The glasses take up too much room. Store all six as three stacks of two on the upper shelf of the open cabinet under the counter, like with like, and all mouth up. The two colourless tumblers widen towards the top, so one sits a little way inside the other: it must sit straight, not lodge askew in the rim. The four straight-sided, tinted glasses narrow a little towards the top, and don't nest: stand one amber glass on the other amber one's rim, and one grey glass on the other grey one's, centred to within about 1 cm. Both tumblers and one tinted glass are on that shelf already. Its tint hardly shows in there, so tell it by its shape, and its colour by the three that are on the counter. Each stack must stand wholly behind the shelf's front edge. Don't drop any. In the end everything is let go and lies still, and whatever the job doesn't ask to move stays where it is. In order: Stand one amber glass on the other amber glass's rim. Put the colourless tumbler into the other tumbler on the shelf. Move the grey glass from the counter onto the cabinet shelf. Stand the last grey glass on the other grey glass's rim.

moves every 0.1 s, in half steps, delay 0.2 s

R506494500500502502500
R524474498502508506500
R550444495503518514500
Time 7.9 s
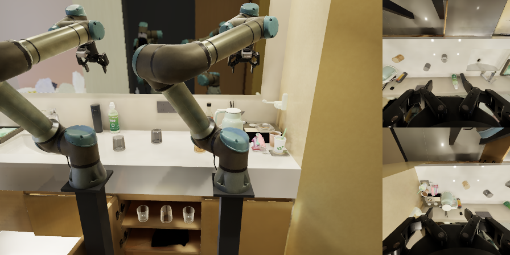C521 R567543561506587548400502508088 L379544572502589546400499506088

R577416489505528520500
R597394485506538526500
R612376474510544529500
R621362462514550531500
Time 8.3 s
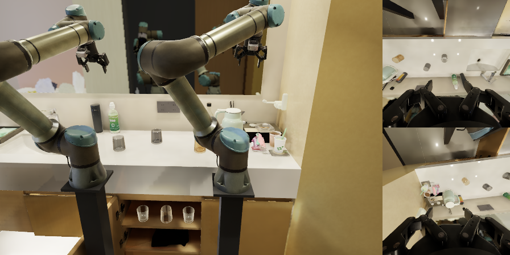C521 R578530559504587550403491523088 L379544572502589546400499506088

R626356450518552531500
R624358442522554532500
R621362434524554530500
R609370431524552526500
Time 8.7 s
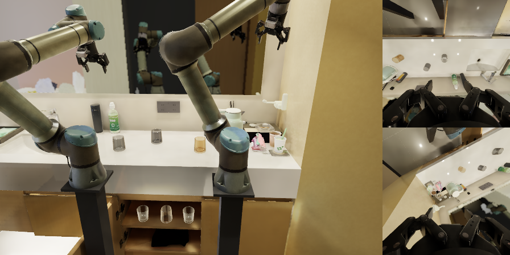C521 R600505551504582557419469549088 L379544572502589546400499506088

R595386432523548522500
R576406439521540515500
R558428448517532511500
R536456466512520507500
